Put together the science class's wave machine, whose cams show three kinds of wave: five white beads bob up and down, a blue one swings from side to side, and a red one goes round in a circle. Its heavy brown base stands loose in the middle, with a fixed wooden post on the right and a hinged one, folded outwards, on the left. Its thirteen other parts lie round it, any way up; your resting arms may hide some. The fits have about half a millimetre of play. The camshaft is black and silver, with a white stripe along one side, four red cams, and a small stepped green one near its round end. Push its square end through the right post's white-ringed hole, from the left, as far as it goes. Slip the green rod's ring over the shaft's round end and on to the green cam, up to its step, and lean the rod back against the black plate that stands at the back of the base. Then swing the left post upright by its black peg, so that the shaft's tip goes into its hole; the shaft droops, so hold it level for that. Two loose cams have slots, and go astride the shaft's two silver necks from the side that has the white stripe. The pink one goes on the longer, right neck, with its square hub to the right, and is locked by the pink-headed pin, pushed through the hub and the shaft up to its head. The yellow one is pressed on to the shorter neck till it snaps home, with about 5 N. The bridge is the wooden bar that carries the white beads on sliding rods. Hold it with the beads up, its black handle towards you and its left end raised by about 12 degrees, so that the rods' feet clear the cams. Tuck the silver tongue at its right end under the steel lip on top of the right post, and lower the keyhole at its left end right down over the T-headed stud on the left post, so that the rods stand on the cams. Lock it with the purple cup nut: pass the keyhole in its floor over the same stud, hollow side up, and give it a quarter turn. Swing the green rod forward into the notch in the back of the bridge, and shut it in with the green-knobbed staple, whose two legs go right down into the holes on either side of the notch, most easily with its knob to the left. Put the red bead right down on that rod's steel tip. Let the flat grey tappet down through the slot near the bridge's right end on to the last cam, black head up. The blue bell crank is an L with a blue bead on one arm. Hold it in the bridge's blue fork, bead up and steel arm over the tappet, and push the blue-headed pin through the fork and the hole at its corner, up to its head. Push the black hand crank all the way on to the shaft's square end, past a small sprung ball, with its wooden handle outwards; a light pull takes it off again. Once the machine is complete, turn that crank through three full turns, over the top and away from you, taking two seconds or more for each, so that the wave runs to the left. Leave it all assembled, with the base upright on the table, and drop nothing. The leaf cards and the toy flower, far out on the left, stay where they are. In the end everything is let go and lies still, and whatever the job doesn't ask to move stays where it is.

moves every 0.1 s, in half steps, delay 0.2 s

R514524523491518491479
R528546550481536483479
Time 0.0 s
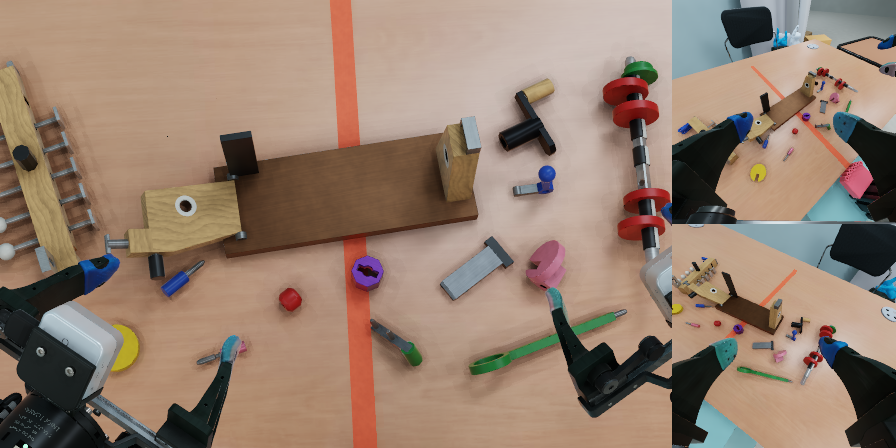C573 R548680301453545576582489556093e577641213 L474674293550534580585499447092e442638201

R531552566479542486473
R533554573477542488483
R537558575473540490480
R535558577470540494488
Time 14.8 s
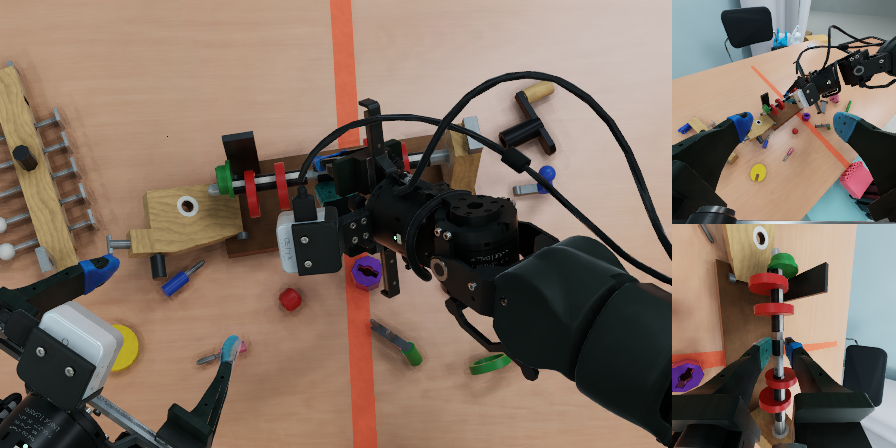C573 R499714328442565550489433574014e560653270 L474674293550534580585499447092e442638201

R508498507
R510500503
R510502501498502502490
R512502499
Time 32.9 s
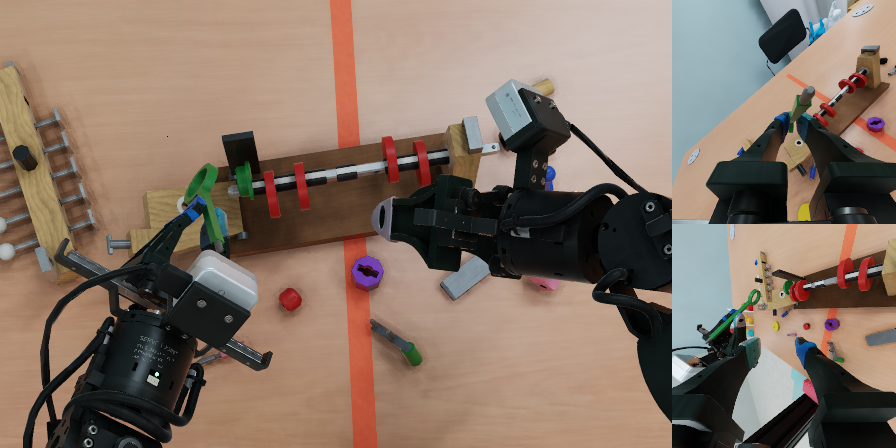C573 R514685307426558532566573520041e572655243 L474685314519532593582547468006e461656214

R562512496553498488505 L474508532463466481494e516522549
R563514494551498486505 L484514533463466479494e512522561
R565516493551500486500 L493516536465468481494
R565516493551500488505 L501526536463468481494
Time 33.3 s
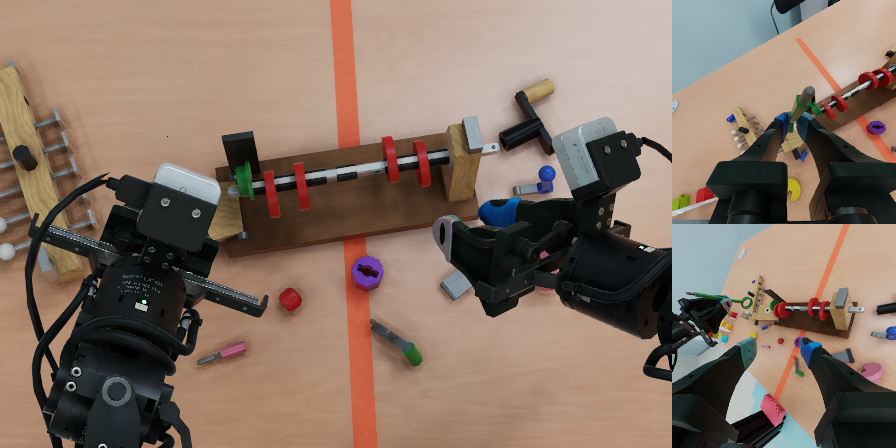C573 R526685308429546554570553547049e575652232 L469688319503555583594528478006e467660223

R567518493549500487500e521478481 L510532535461466479494e518512584
R567516495549500487507e525480494 L510536533461466479494e508504587
R565518493551496484505 L514538533461468483494
R561520492549498487500 L516540533461468481494
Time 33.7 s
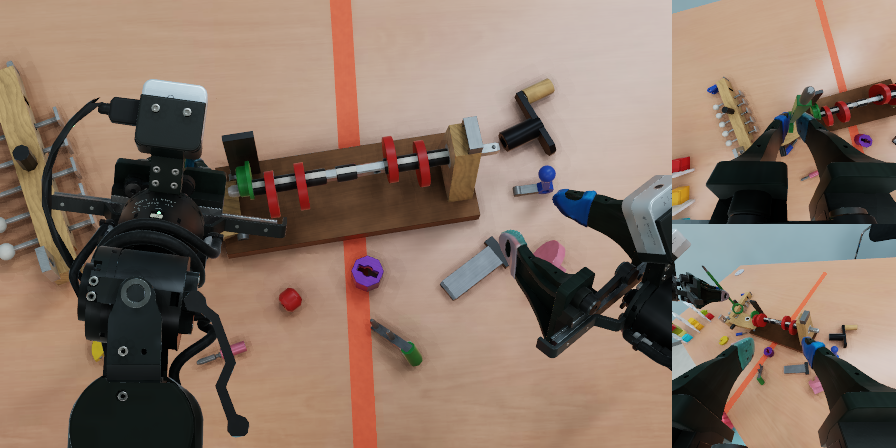C573 R540687309433527569574522563055e577649227 L470694325494576564599511496006e472662238

R564520497549500487500 L520538534461468481494e507482593
R542512501529502492500e520494530 L511526521475476488494e488486561
R518508503506502496500e523488520 L507512511490488495494
R498502500 L502506500496494498494
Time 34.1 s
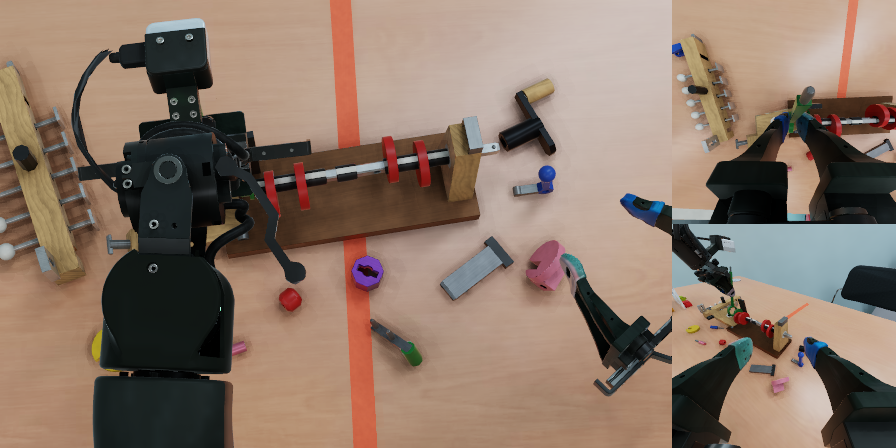C573 R550690308434510574575496567058e579648229 L474701331494590543599500515006e474661253

hold
hold
hold
hold
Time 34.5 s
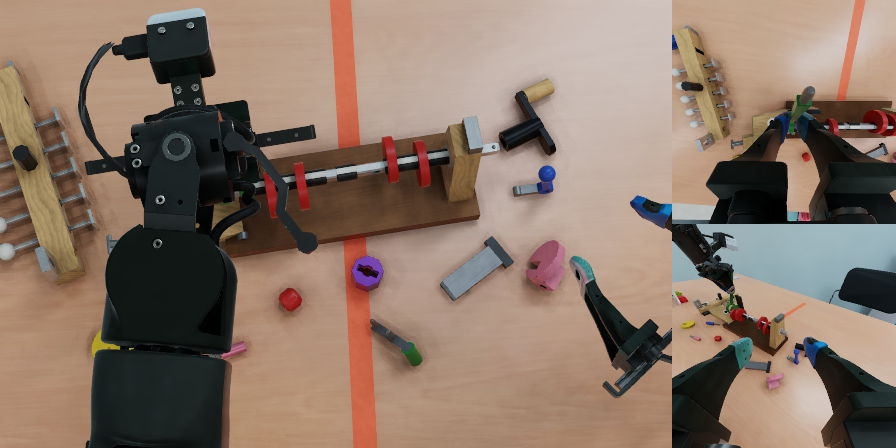C573 R550690308433510574574495567058e582647231 L474702331493591542599500517006e473660255

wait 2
L502496504e488500505
L507490509504500502494e457498511
L506492504504500506494e435494513
L498500496499502508494e443492510
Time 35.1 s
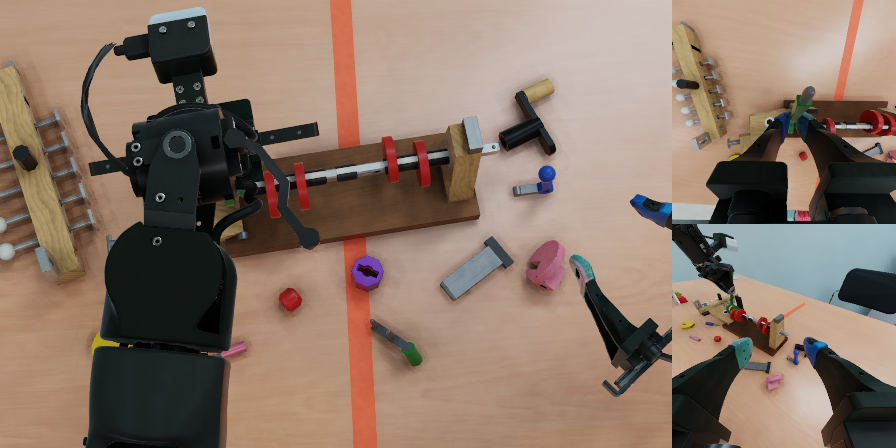C573 R550690308433510574574495567058e582647231 L476701331494591541598498519006e470660256

L496500498e474496504
hold
hold
hold
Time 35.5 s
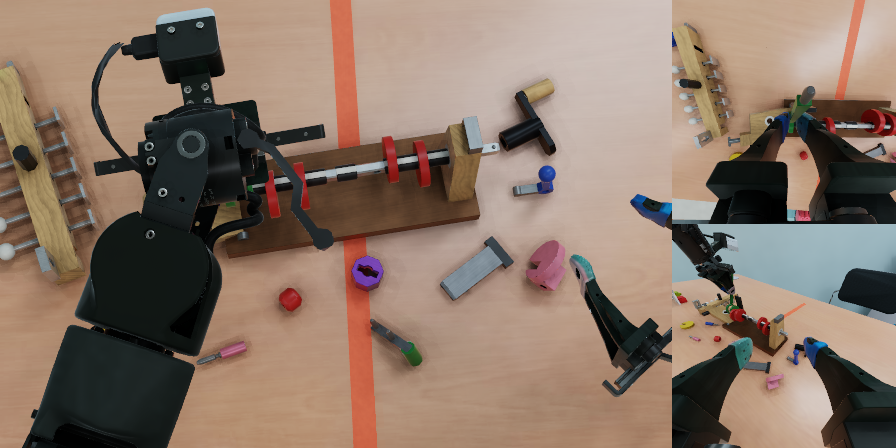C573 R550690308433510574574495567058e582647231 L475702330492591541598501518006e463659258

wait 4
L502500500
L506502498498498502494
L508502501498496502494
L508500503
L510500503
L508500501500498500494
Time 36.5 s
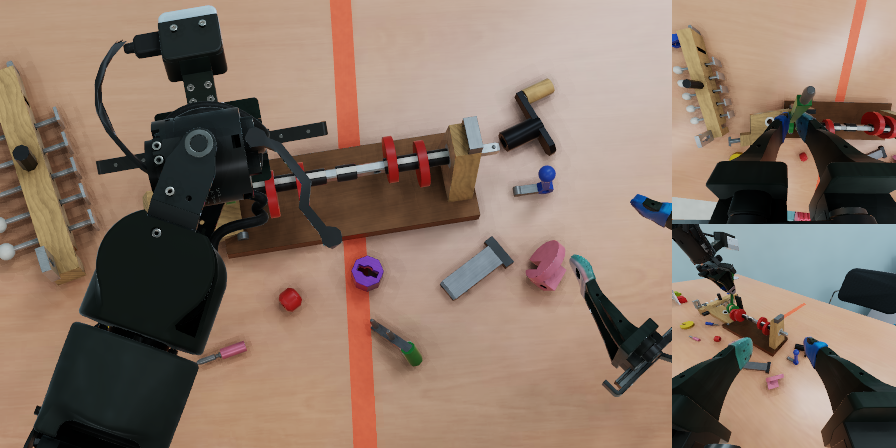C573 R550690308433510574574495567058e582647231 L476701331490591541598502519006e464659258

L508500503
L508500503
L508500503502500500494
L508498503
